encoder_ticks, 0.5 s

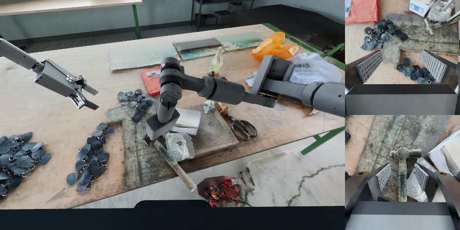R joints -22 100 38 -91 45 101 54, 376 60 95, 23 18 -96, 62 -79 0, 49. L joints 36 41 -56 -106 -90 76 13, 501 312 187, 17 -47 -87, -95 -32 -1, 78. Torso joints 51. Base. Head 0 50. Camera 61 0 621, 64 0 -77, -1 -100 0
1795,3191,2482,1014,2560,3194,2659,49,2460,2516,1408,843,1026,2908,2191,78,51,0,0,2048,2048,2618

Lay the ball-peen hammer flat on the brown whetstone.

1803,3189,2454,1026,2573,3166,2672,48,2461,2517,1406,843,1026,2910,2191,80,51,0,0,2048,2048,2617
